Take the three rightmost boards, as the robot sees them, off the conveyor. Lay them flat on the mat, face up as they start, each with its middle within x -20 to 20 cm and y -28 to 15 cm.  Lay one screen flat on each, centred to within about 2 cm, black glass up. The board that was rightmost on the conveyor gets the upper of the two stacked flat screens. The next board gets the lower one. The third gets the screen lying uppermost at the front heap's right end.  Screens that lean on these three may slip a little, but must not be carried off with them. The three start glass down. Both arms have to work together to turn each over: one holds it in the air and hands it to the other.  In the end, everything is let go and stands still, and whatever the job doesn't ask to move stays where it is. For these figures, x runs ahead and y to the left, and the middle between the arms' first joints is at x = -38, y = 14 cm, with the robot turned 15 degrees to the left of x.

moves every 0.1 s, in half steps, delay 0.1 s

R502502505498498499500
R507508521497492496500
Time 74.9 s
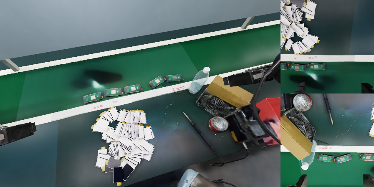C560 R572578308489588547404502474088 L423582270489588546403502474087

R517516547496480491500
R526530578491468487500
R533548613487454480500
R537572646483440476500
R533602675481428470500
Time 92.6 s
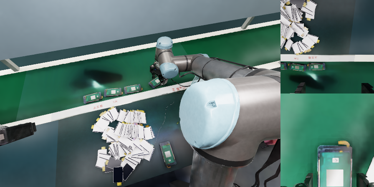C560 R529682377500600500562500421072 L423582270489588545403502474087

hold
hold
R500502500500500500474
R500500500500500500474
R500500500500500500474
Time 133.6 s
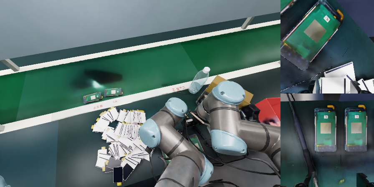C560 R564659296500600500403500476072 L513678273475592470445461426058

L494504499
L496506500
L496506500
L496506500
L496506500
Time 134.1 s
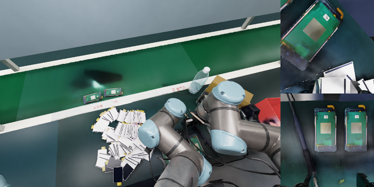C560 R564659296500600500403500476072 L512679273476592470445461426058

L496506500
L496506500
L496506500
L497504501
hold
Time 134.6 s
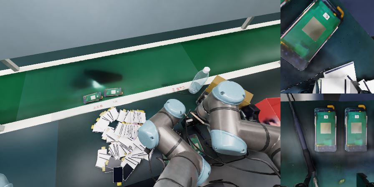C560 R564659296500600500403500476072 L512680273476592470445461426058

hold
hold
L497502501
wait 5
L500500500
L500498500
L502498501500500500476
L502496501500500500476
L502498501500500500476
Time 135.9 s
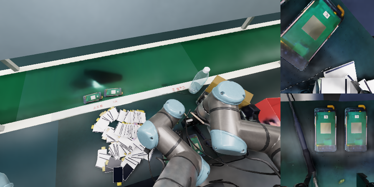C560 R564659296500600500403500476072 L511680273475592470445461426058

L500498500
L502498501500500500490
L503498499500500500490
L503498499500500500490
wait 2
R496494500498500504489 L501492503
R488490501496498507489 L500484504
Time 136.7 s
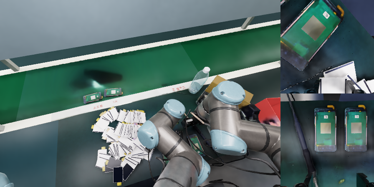C560 R564659296500600500403500476072 L511680273475592470445461426044

R477480502494498517489 L498472508507502495490
R468472502491496522490 L498460513513504487490
R456460503487494531500 L496446518523504476490
R445452504483492538500 L495436520532506467490
R437446504481492542500 L496428522538506459490
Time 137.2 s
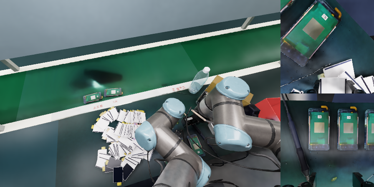C560 R560656296491600496404491475060 L512675274479595475443468425044

R433442504479490546500 L495422524542508456490
R432440506479490547500 L495420524544508453490
R432438506479490547500 L494418526546508454490
R432438506478490549500 L494416526547508452490
R430436505478492549500 L495416524547508452490
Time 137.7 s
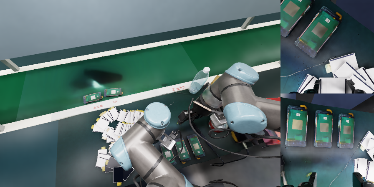C560 R551647297469594484410466472060 L511664278501600496436498423044

R430436505478492549500 L495416524547508452490
R430436505479492547500 L493414523546508454490
R432436506479492547500 L494414521544508453490
R432436506479490547500 L494414521544508453490
R432436506479490547500 L494414521544508453490
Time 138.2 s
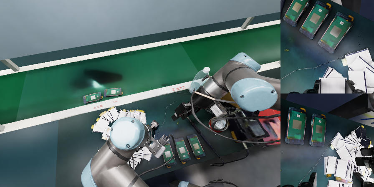C560 R540638298448581472423442474060 L511651282526595519437532430044

R432436506478490549500 L494414521547506452490
R431436508478490549500 L492414521547506452490
R431436508478492549500 L492412521547506452490
R431436508479492547500 L492412521547508452490
R432436506479492547500 L490412520546508454490
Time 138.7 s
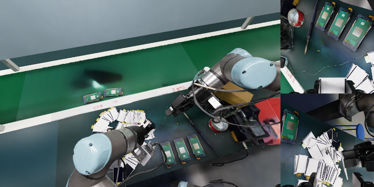C560 R530629298432562461442422478060 L510638285549578538446562443044

R432436506479492547500 L490412520546508454490
R432436506479492547500 L491414518546508454490
R434436507479492547500 L489414517546508454490
R434436507479490547500 L489414517546508454490
R434436507479490547500 L487414516546508454490
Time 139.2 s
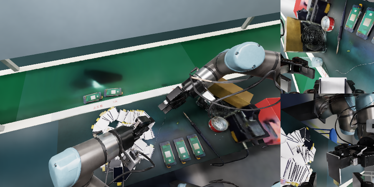C560 R520619299421539452464408486060 L510625289568552552463585462044

R433436509478490549500 L488414514546508454490
R436440508479492546500 L488418514546508454490
R440444508480492544500 L489422513546508454490
R447450507483494538500 L490430511542506456490
R454458506486494533500 L491440509540506460490
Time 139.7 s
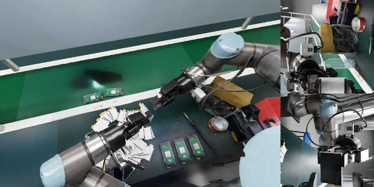C560 R510610300418513445488401495060 L508611292579521558485598485044

R469470504490496524500 L493460505529504470490
R480480504493498514500 L495476502519504480490
R487490503496500509500 L496488500510502489490
R495494502 L496496498504502496490
R497498501
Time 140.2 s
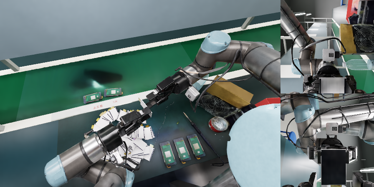C560 R506606301418501443499400500060 L508605293582501557499600499044

hold
hold
R498500499 L501502503
R496500498 L503500504
R495500497 L504500504
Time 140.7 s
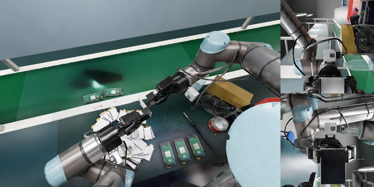C560 R506605301418500443500400500060 L507605292582500557500600500044

R496500496 L506500505
R494500495 L507500504
R495500493 L509500504
R495500493 L509500504
R495500493 L508500506
R495500493 L508500506
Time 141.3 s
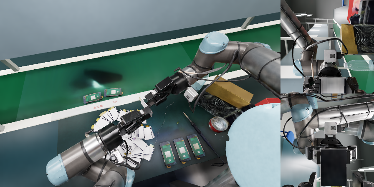C560 R505605300418499443500400501060 L508605293582500557500600500044

R495500493 L508500506
R496500494 L506500505
R497500496 L505500503
L504500502
hold
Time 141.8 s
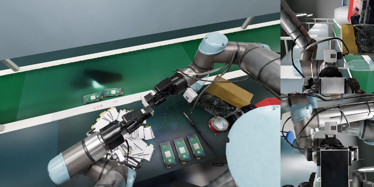C560 R504605300418499443500400501060 L509605294582500557500600500044

hold
hold
R500500500501500498474
R500500500501500498474
R500500500500500500474
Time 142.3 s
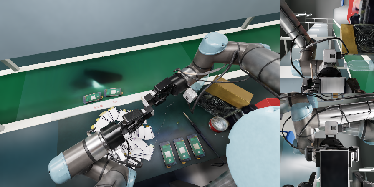C560 R504605299418500443500400500060 L510605294582500557500600500044

hold
R500500500500500500488
R500500500500500500490
R500500500500500500490
R500500500500500500490 L500500500500500500534
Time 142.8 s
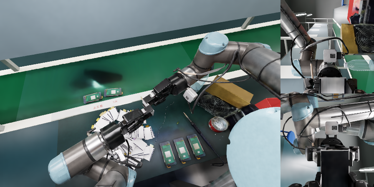C560 R504605299418500443500400500044 L510605294582500557500600500044

L500500500500500500534
L496496498500500500534
L492492494500500500534
L475474483500500500522
L460458473500500500508
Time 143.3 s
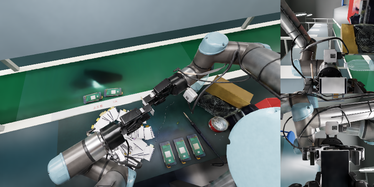C560 R504605299418500443500400500044 L509605294582500557500600500074

L463462475
L471470481
L483482489
L492492494
L496496498
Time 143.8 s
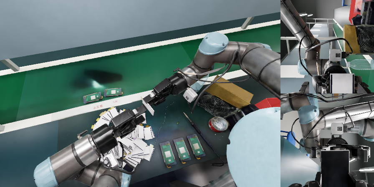C560 R504605299418500443500400500044 L505600291582500557500600500078

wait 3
R501502498
R506508492503498499490
R513520482505496494490
R524534470509492491490
R534548459514490485490
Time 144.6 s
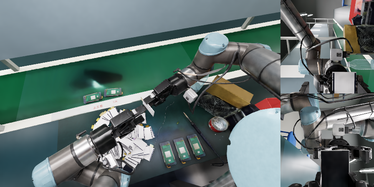C560 R504606299418501443500400499044 L504600290582500557500600500078

R544564448519488480490
R555582440521486475490
R564598436527486469490
R572614433530488462490
R581628433531488455490
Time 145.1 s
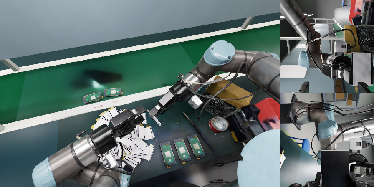C560 R511616291423516438489401489044 L504599290582500557500600500078

R588640437535492448490
R596648443536494442490
R603654451539498437490
R610658459540504433490
R616656469542508429490
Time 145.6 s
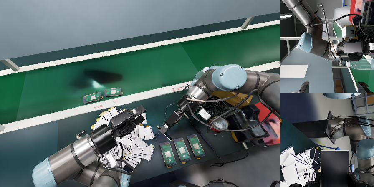C560 R524637281434546440464411471044 L504600290582500557500600500078

R623652479543514428490
R626644489542520425490
R629632497542524425490
R629618502544530426490
R627602505543534428490
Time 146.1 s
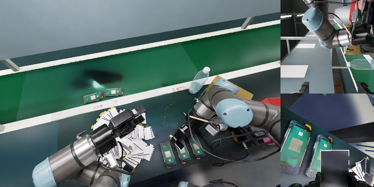C560 R540658278452576456436435458044 L504600290582500557500600500078

R623588508543536432490
R619572508540538437490
R610556508538538443490
R602544506535536448490
R589532505531534455490
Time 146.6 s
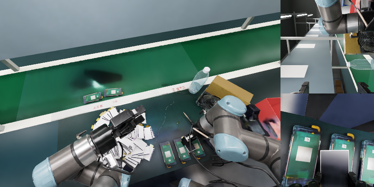C560 R560673279480597483411475462044 L504600290582500557500600500078

R575522502528530462490
R560514501522524469490
R545508500517518479490
R529506501512512486490
R518504500506506492490
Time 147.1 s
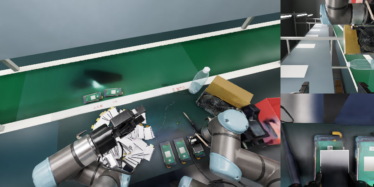C560 R570676279497600497404496473044 L504600290582500557500600500078

R509502500504504496490
R504500500
hold
hold
hold
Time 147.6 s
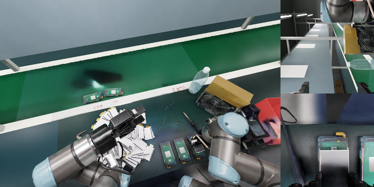C560 R572676279500600500403500476044 L504600290582500557500600500078

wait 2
R500510500
R500520500
R500524500
R500524500
R500516500
R498510499
